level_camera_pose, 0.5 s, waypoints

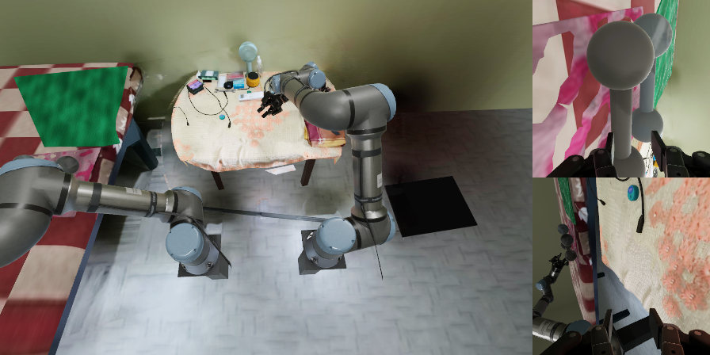R -28 853 831, -77 45 -45, 46 88 9, 44. L -979 849 392, 21 45 87, 0 -88 47, 44. Camera 1469, -1 88 48, 100 1 0
R493713458423545455546588509044 L255712348521545587500412547044

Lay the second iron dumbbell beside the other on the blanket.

L254699339521546586500412547044
